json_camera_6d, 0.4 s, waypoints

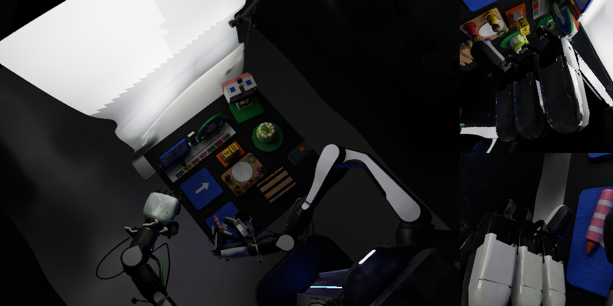R -30 240 1326, -36 -27 90, 83 -53 17, 28, tips 40 98 67, 43 44 73, 23 74 5, 38 72 -9, 49 71 -26. L -166 201 1226, 62 30 73, 15 -95 27, 17, tips 34 -95 73, 35 -49 74, 17 -76 7, 31 -76 -4, 42 -79 -24. Camera 1392, 0 -28 -96
{"right": {"position": [-0.030, 0.240, 1.326], "rotation": [-0.426, -0.806, -0.410, 0.832, -0.528, 0.173], "gripper": 0.028, "thumb": [0.040, 0.098, 0.067], "index": [0.043, 0.044, 0.073], "middle": [0.023, 0.074, 0.005], "ring": [0.038, 0.072, -0.009], "little": [0.049, 0.071, -0.026]}, "left": {"position": [-0.166, 0.201, 1.226], "rotation": [-0.771, 0.057, 0.634, 0.151, -0.951, 0.270], "gripper": 0.017, "thumb": [0.034, -0.095, 0.073], "index": [0.035, -0.049, 0.074], "middle": [0.017, -0.076, 0.007], "ring": [0.031, -0.076, -0.004], "little": [0.042, -0.079, -0.024]}}

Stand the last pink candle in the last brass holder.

{"right": {"position": [-0.032, 0.247, 1.335], "rotation": [-0.349, -0.818, -0.456, 0.886, -0.447, 0.124], "gripper": 0.026, "thumb": [0.040, 0.098, 0.067], "index": [0.043, 0.045, 0.073], "middle": [0.023, 0.074, 0.005], "ring": [0.038, 0.072, -0.009], "little": [0.049, 0.071, -0.026]}, "left": {"position": [-0.165, 0.201, 1.225], "rotation": [-0.770, 0.052, 0.636, 0.151, -0.953, 0.262], "gripper": 0.021, "thumb": [0.034, -0.094, 0.073], "index": [0.035, -0.051, 0.074], "middle": [0.017, -0.076, 0.007], "ring": [0.031, -0.076, -0.004], "little": [0.042, -0.079, -0.024]}}
